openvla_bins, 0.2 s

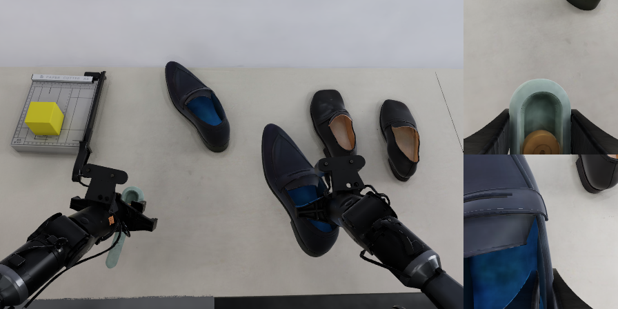R 194 96 744, -5 0 100, 99 -9 5, 7. L -206 99 747, 17 -11 98, 96 25 -13, 42. Camera 859, 4 -47 -88

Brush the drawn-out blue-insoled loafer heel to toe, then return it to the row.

117 119 124 123 109 116 0 128 128 128 128 128 128 0
